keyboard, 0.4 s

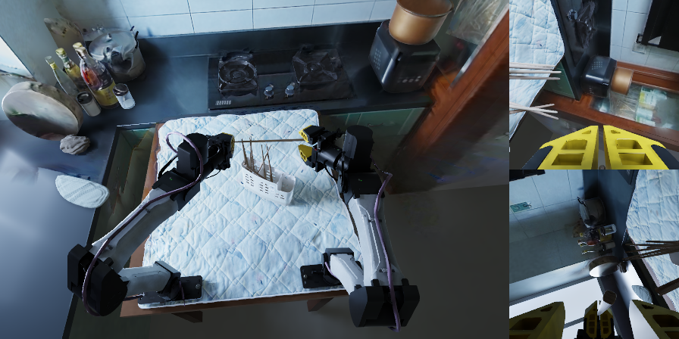R 120 612 504, -62 27 74, 4 95 -31, 44. L -87 629 525, 45 28 85, -1 -95 32, 3. Camera 958, -2 83 55, 100 3 0

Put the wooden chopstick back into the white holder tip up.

R> a11 f12 s23 i13 q7 l24 L> d2 r13 w14 i7 e10 j25 x3
